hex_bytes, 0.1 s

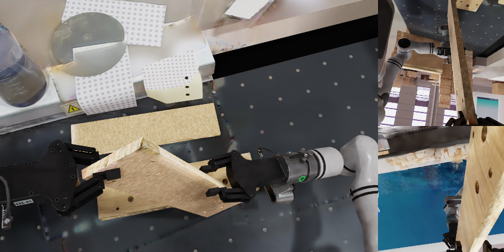R 36 522 126, -91 -35 -22, 28 -14 -95, 36. L -95 383 108, 95 20 26, -29 14 95, 12. Camera 781, 0 92 39, 100 0 0

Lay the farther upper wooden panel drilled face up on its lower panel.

7FD7FF8107FC809805FFF800800800800800800FFF
